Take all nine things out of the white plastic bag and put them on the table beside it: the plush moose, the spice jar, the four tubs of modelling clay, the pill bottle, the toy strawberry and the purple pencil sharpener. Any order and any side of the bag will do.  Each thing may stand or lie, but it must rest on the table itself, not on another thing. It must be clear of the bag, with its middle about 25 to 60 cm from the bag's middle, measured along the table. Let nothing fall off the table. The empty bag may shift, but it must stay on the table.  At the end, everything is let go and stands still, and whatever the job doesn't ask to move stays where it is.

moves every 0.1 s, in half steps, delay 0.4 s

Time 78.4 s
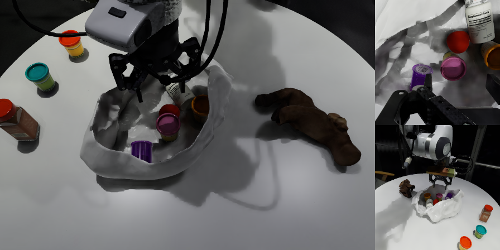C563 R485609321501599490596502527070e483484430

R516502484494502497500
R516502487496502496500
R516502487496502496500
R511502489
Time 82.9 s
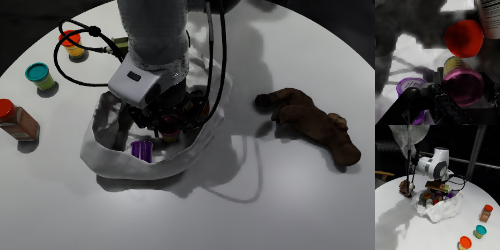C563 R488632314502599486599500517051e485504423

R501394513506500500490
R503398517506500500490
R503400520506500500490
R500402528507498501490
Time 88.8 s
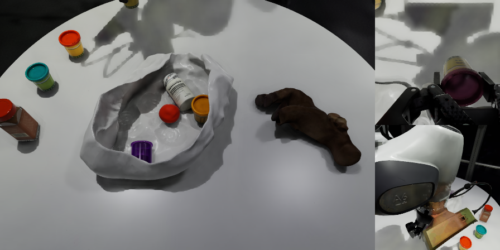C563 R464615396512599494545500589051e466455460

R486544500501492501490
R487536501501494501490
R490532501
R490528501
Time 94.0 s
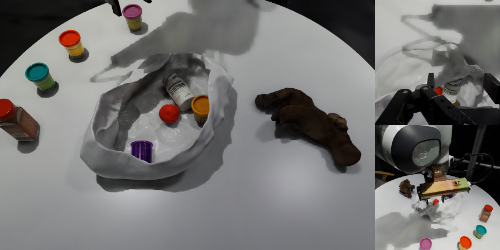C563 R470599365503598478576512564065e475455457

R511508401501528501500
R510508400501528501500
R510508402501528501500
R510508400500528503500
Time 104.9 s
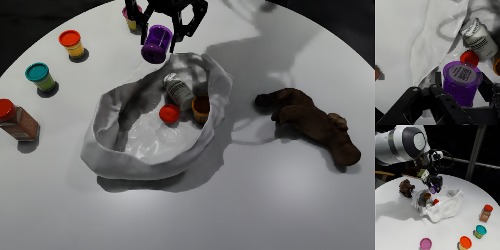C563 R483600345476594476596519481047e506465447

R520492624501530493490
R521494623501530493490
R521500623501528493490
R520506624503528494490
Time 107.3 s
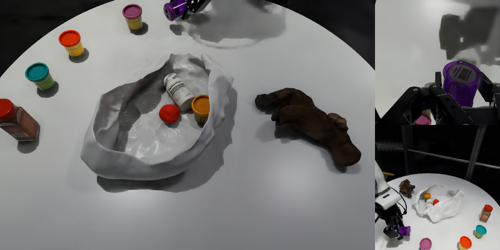C563 R491630401467594496559518421047e528471454

R503524508501506499490
R503520508501506499490
R503514508500506497490
R503510508501506496490
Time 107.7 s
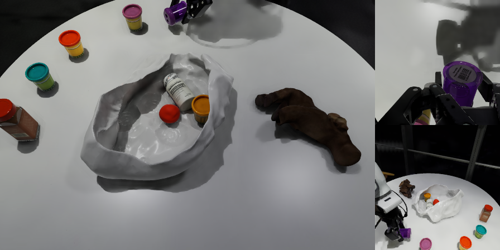C563 R491633401467594497558518421047e529474452

R501508510501506496490
R501506510501506496490
R501506510501506496490
R503504508
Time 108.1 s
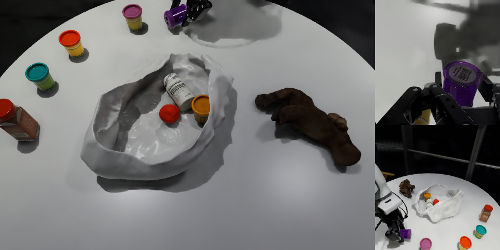C563 R491635401466594497558518420047e529476450

R501502507
hold
hold
hold
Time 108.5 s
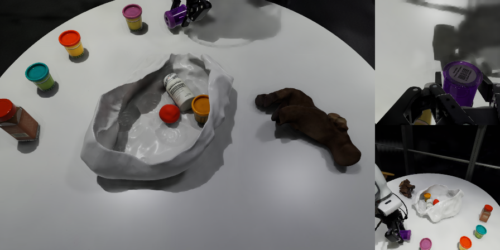C563 R491636402467594497556517419047e529476450

hold
hold
hold
hold
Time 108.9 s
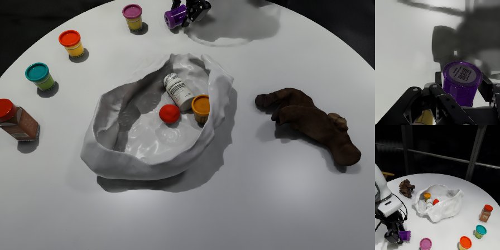C563 R491637402468595498555517419047e528476449

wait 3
R501498501500500500520
R500498503500500500520
R500498503500500500520
R500498503500500500514
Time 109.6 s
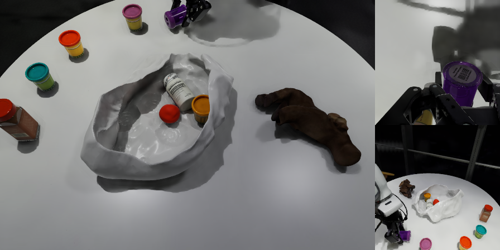C563 R491637402468595498556517419047e528476449

R500500503500500500506
hold
hold
hold
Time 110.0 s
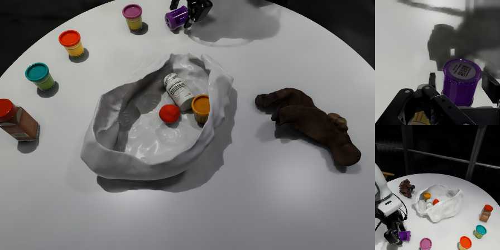C563 R491636402468595498556517419064e528475450

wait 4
R508474506
R516450510
R520410508
R520380508501502499500
R514362497501504496500
R511356486503504492500
R504368462501504490500
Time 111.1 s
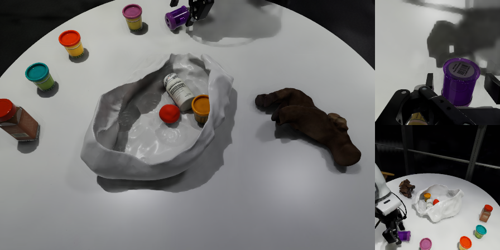C563 R492634402468595497556516419067e528473452

R499380442503504489500
R496408425503504492500
R494432412503504494500
R494450409501502499500
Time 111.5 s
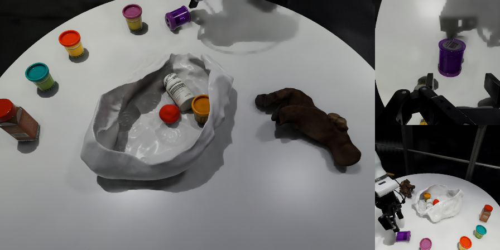C563 R494616399470595495556514418067e524461463

R490470402501502499500
R492484398
R493494400501504499500
R490500394
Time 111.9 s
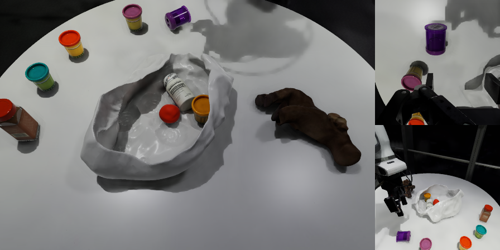C563 R495603389476597496555510417067e514453468

R490508391501504501500
R492510395501504501500
R492514393503504500500
R493514391
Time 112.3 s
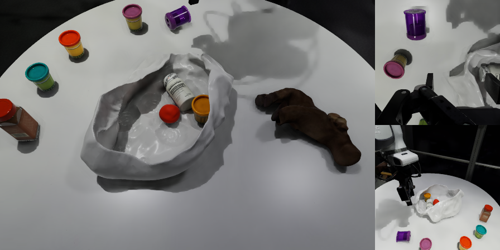C563 R494599377480598494554506416067e512455464

R494514395503504500500
R496516391
R497518390504504499500
R499518394
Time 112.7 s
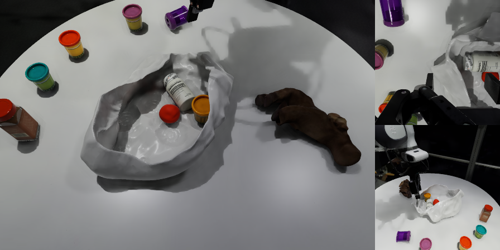C563 R494598363482598493553504415067e513459457

R496526391504504499500
R496532394503502497500
R497536401
R499534425
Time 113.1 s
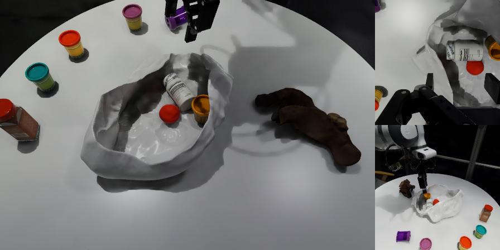C563 R493598350484598492552502415067e512465450

R499544445506502500500
R501550459
R501554467504502499500
R500552472
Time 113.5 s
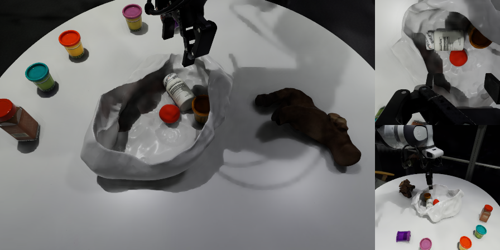C563 R492599337486599492551500414067e511472443

R500546475
R499540476
R500538477
R501536479503502500500
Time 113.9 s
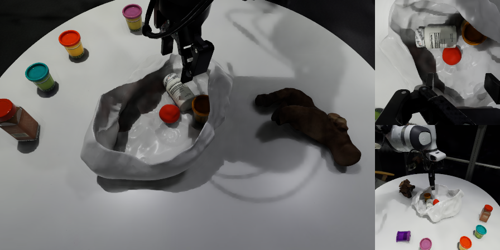C563 R491603332487599492550500414067e511477438

R501536479
R501534482
R503528483
R503524486
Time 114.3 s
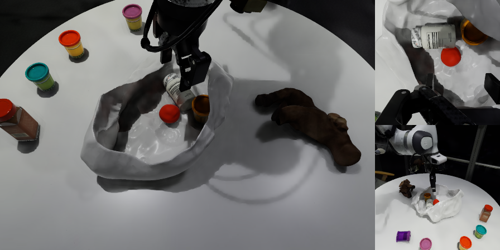C563 R491607330488599492550500413067e510481436

R504520487
R504520490
R504520490
R503518494
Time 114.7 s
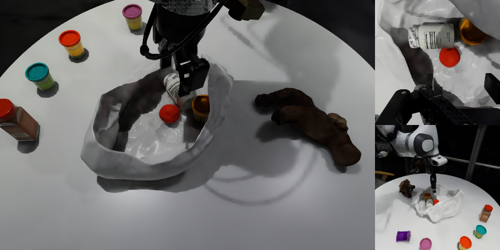C563 R490609329488599492550499413067e510483435

R501514496
R500506497
hold
hold
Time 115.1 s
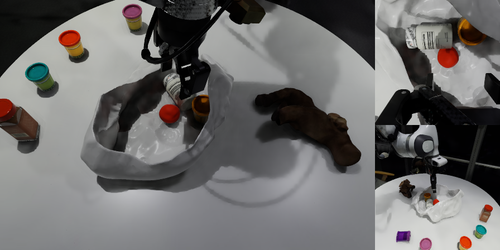C563 R491610328488599493550500413067e510484434

R501496501
R501496504
R501498504
R500498506
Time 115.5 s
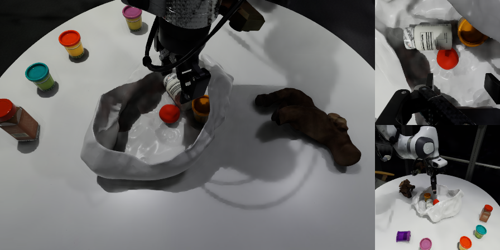C563 R491612327487599494550501413067e510486433

R500498506
R500498506
R500498506
R500498506
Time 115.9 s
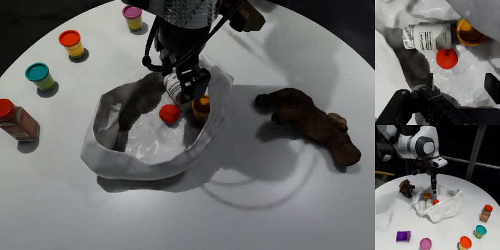C563 R491611327487599494549501413067e510486433

R496520501
R492542500
R486568497
R480590489
R480600480
R482604473494498500500
R484594470494498500500
R489582469493496499500
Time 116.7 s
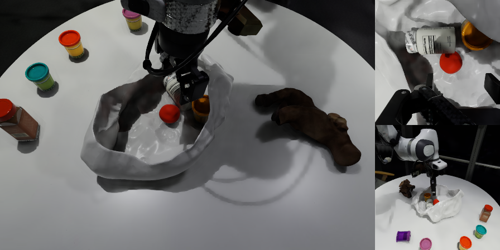C563 R490616329488599496549502413067e509488432

R492562469493496499500
R496548470494496500500
R496534473494496500500
R497526475494496500500
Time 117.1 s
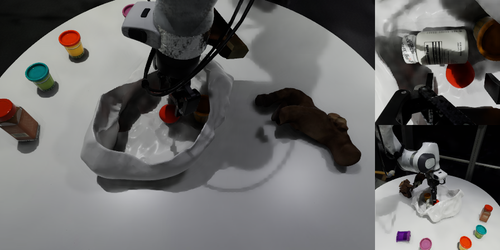C563 R488629330488599497548503412067e508496428

R499522476494496500500
R497518477494496500500
R496516479494496500460
R497514480494496500460
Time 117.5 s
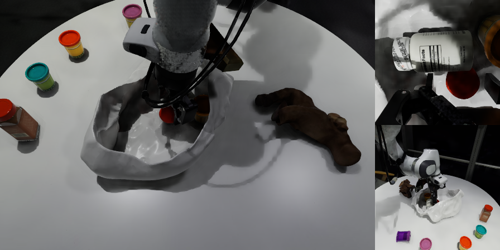C563 R487635329488599496548503412067e507501426

R497512480494496500460
R497512480494496500460
R497512480494496500460
R496512484494496500460
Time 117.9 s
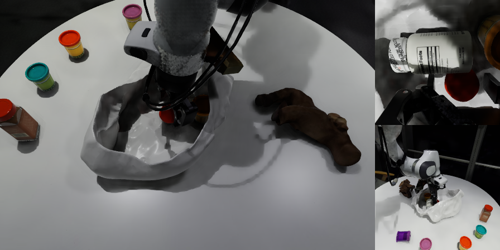C563 R487636328488599496548503412059e507503426

R499512490497496500460
R499512496499498499460
R500512500
R500510503
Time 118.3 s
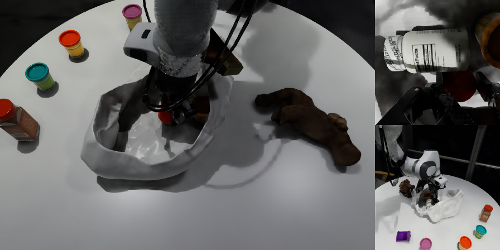C563 R487636327488599495548501413045e507503426

R500510506
R500510506
R494498503
R489484500
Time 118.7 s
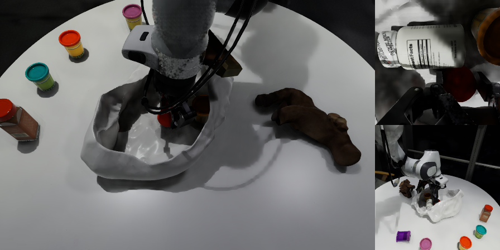C563 R487637325488599493549500413045e507504425

R480462497
R473438493
R477414494
R482396499
R489386506
R493382516507500501490
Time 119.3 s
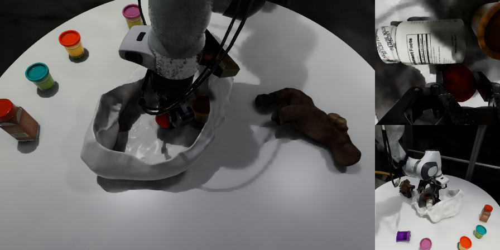C563 R485636324488599492549499413045e506504425

R492384523508500503490
R490386530508500506490
R493388538508500506490
R496390547508500506490
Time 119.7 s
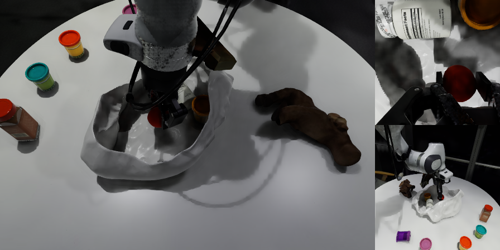C563 R483626320490599490549496413045e504499426

R508400568510500504490
R516410586510500504490
R514434582510502504490
R508452574508502506490
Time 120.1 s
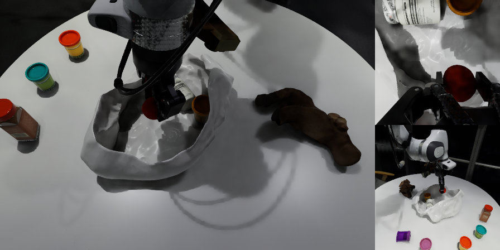C563 R482612317490599489550496413045e503492429

R499468561508502506490
R492476551508504506490
R490478544506504506490
R490478538506504506490
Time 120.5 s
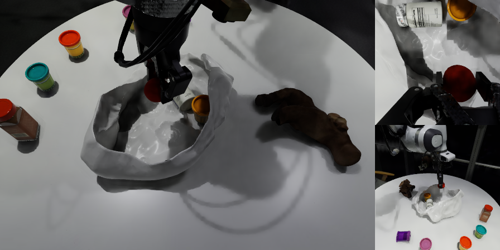C563 R485603321490599490551496414045e505484433

R496478535504504504490
R499486530
R500494523
R499502513
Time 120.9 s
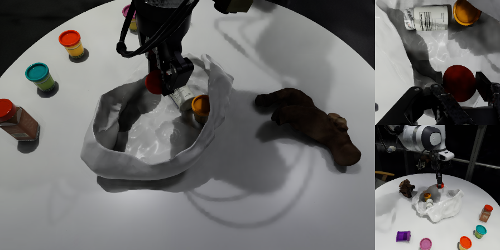C563 R485601324489599491551498414045e505481434

R497506503
R497506497
R499504493
R500502492
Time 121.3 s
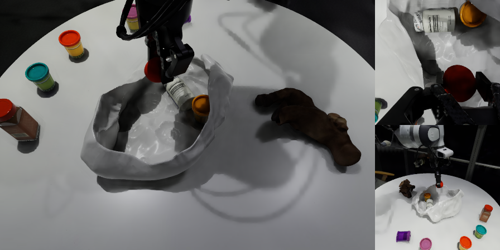C563 R485598328488599493550500413045e506477437

R499502490
R499502490
R499502490
R499502490
R499502490
R499504493
R499504493
R499504496
R497504497
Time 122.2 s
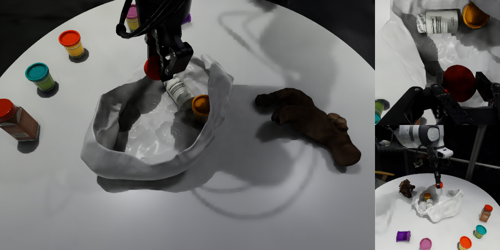C563 R485599329488599493549500413045e506477437

hold
hold
hold
hold
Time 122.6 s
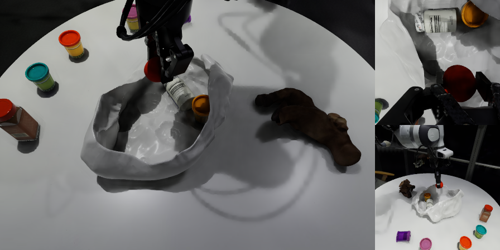C563 R485599328487599493550500413045e506478437

R504498501
R504498501
R504498501
R503498503
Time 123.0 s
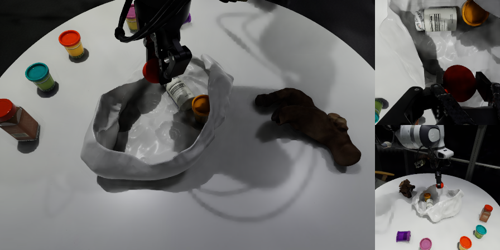C563 R484599328487599493549500413045e506478437

R503500503
R514500525
R525500548
R538498572
R545496591
R545490599
R541486603
R537486607
R534486607
R533486609
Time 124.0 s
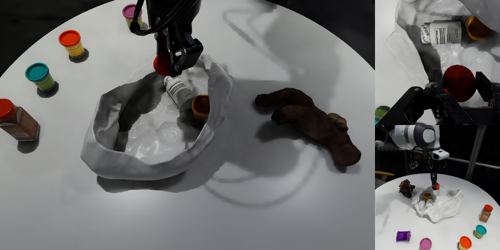C563 R489601334488599495549501413045e508475439

R533486609
R534486607
R535486606
R535488606
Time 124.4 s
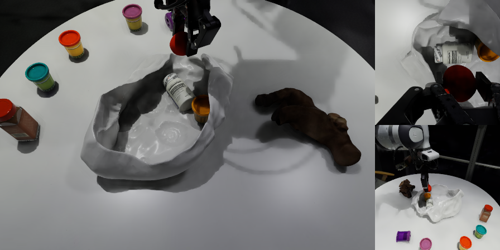C563 R496601346488599495549502413045e510468446

R535490606
R534496605
R535502603
R534512599
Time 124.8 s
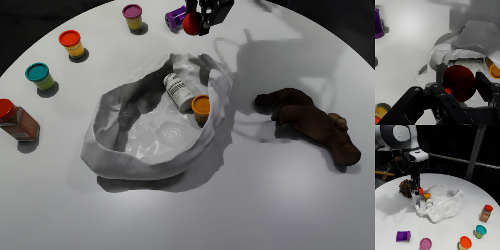C563 R502600359487599495549502413045e512462453

R533520598
R528530591
R525540585
R523552574
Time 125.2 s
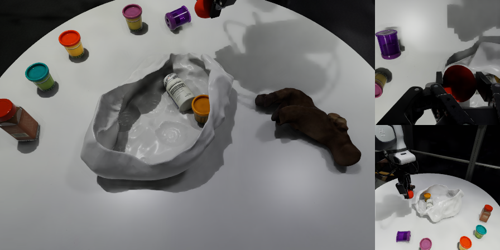C563 R508602372487599495549502413045e513458460

R523562565
R517574551
R513584541
R504590527
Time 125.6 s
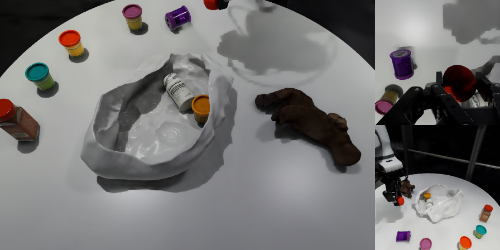C563 R513607383487599495550502413045e515457462

R497588517
R493570510
R493558499
R496548493
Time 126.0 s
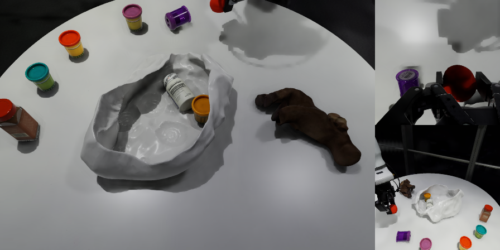C563 R517617391487599495550502414045e518460460

R497542492
R497536492
R496530493
R496526493
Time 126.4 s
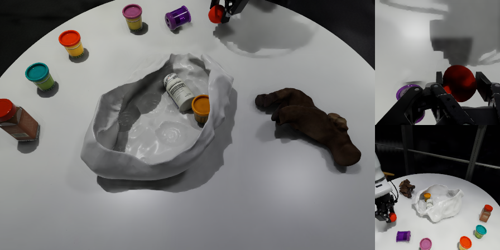C563 R517627394487599495550502413045e522467454

R496524493
R496522493
R496522493
R494520494
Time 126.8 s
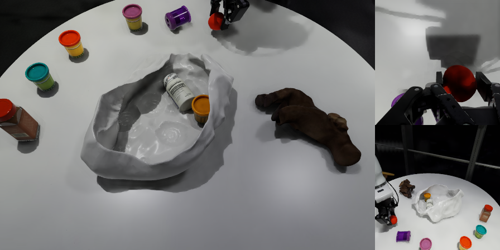C563 R517633394487599495549502413045e523471450

R494514494
R494508494
R494504494
R494500494
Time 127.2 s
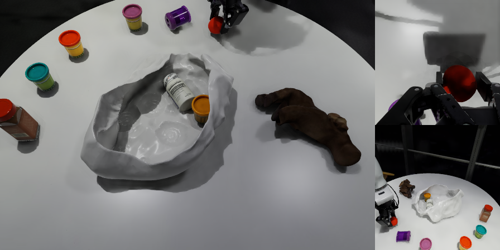C563 R517635393487599495549502413045e523473448

R494500497
R494500500
R497500503
R499500504
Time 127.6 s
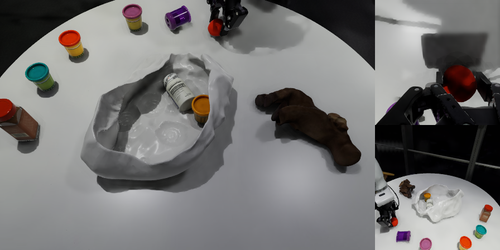C563 R517637393487599494549501413045e524474447

R500498506
R500498506
R500498506
R499498504
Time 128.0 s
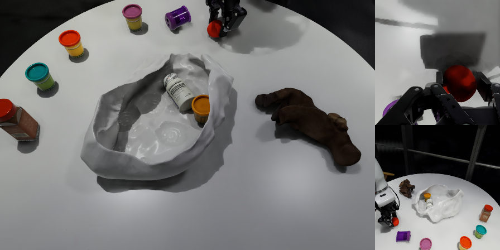C563 R517637392488599493549500413045e523475447

R499498504
R499498504
R499498504501500499529
R499498504501500499529
R499498504501500499529
R500496500500500500521
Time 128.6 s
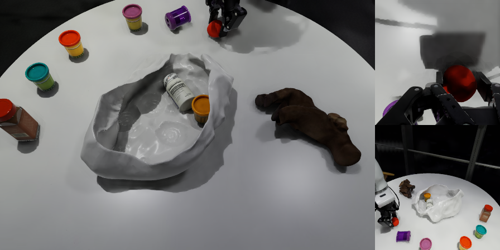C563 R517637392488599493549500413045e523475447

R503494497500500500513
R504494496500500500505
R504494496
R503496497
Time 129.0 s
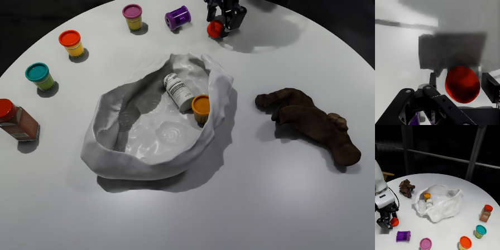C563 R516638393488599493549500413064e523475447

hold
hold
hold
hold
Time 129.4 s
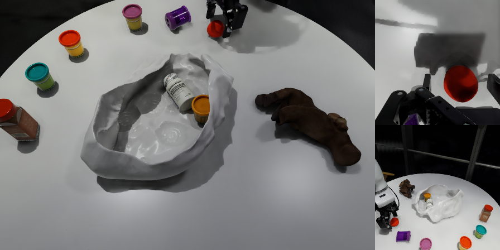C563 R517637393488599493549500413073e523474447

hold
R501472507
R503444511
R503416511501490499500
R503398514501480496500
R497394508503464494500
